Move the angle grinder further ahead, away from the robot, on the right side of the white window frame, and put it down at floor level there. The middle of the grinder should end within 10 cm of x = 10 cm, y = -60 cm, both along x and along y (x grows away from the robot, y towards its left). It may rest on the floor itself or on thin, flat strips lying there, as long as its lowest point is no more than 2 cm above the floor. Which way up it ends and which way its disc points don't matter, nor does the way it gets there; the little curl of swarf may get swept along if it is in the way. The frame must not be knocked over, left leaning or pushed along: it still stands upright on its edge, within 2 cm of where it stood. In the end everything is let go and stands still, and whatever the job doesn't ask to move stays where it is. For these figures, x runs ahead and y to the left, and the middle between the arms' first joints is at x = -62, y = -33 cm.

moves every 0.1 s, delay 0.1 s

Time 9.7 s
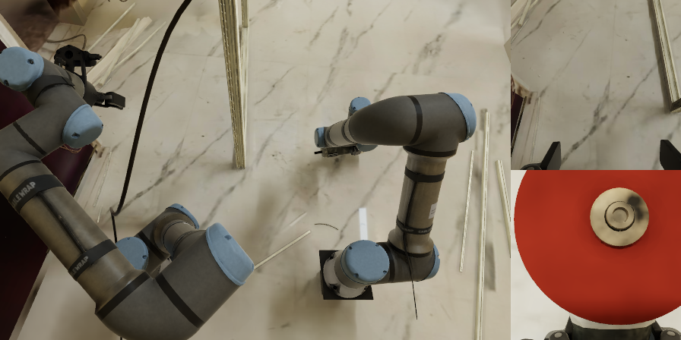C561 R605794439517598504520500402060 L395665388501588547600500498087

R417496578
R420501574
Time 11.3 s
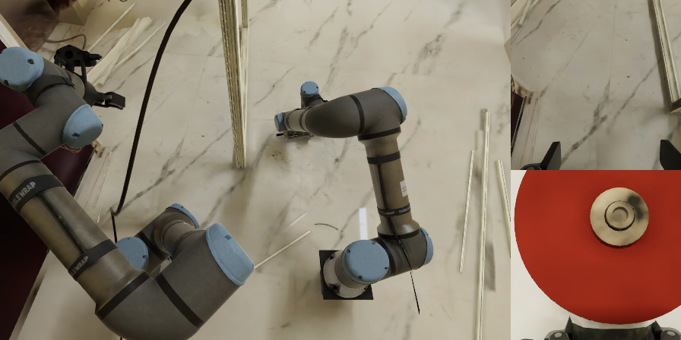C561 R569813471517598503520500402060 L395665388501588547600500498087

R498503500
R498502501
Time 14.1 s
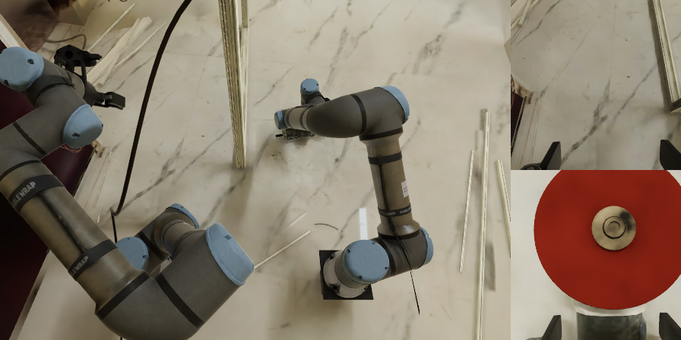C561 R568804472517598504520500402087 L395665388501588547600500498087

R491404497
R491404497
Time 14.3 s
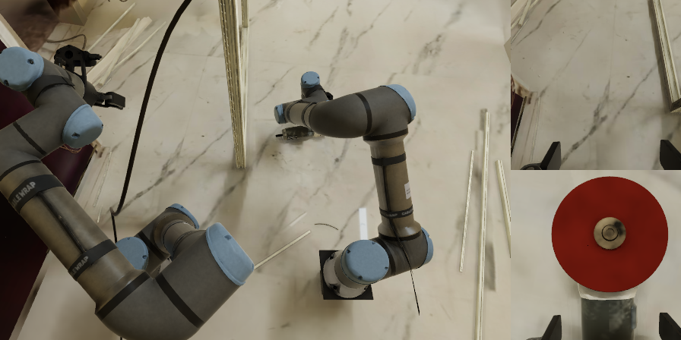C561 R567790471517598503520500402087 L395665388501588547600500498087

R492420497
R493436499
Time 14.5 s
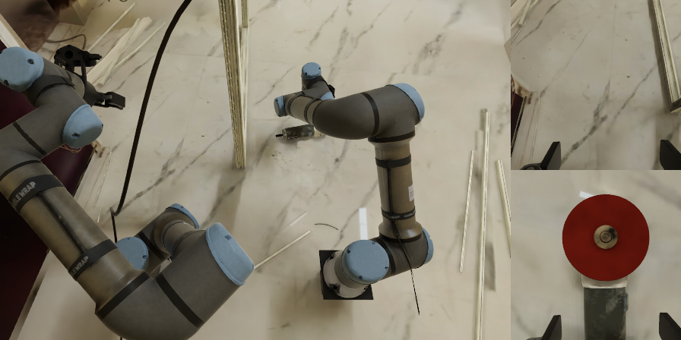C561 R566782471517598503520500402087 L395665388501588547600500498087

R495457499
R497474500
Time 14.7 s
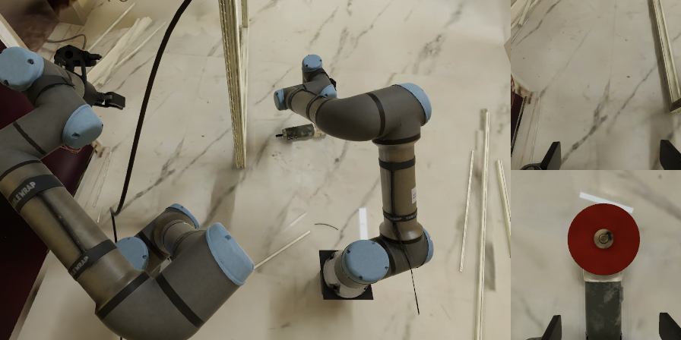C561 R566775471517598503520500402087 L395665388501588547600500498087

R498486500
R498493500
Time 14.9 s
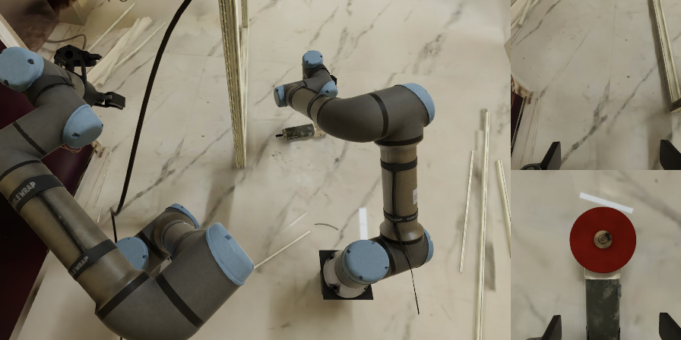C561 R566772471517598503520500402087 L395665388501588547600500498087

R498497501
R498498501
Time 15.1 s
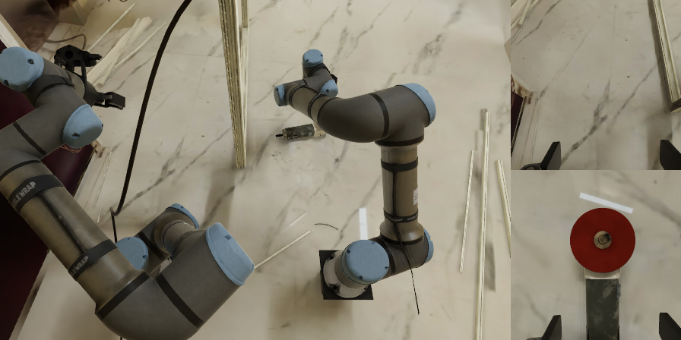C561 R566771471517598503520500402087 L395665388501588547600500498087

hold
hold
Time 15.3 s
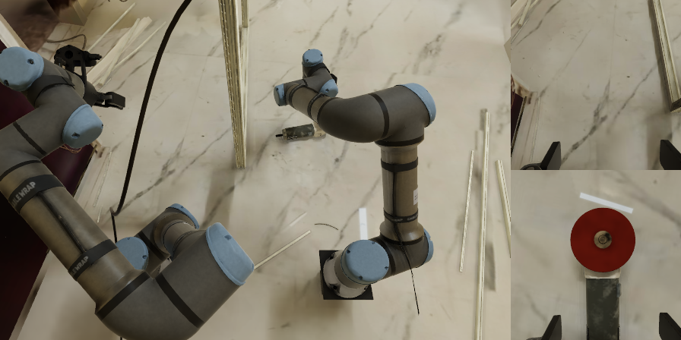C561 R565771471517598503520500402087 L395665388501588547600500498087

hold
hold
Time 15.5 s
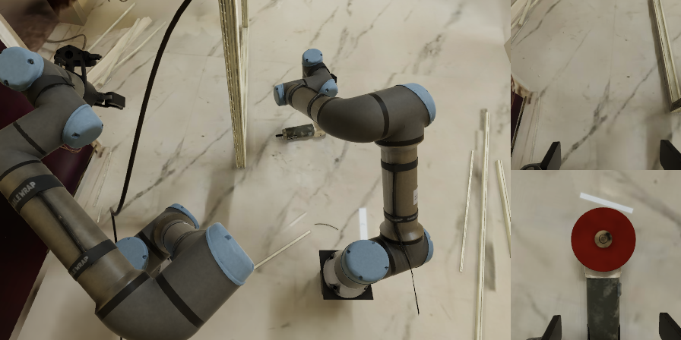C561 R565771471517598503520500402087 L395665388501588547600500498087

hold
hold
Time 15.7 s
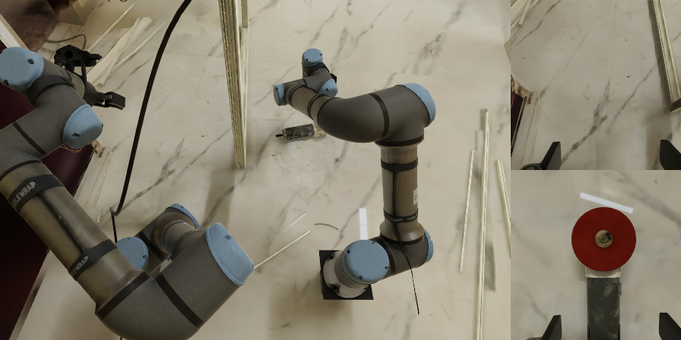C561 R565771471517598503520500402087 L395665388501588547600500498087

hold
hold
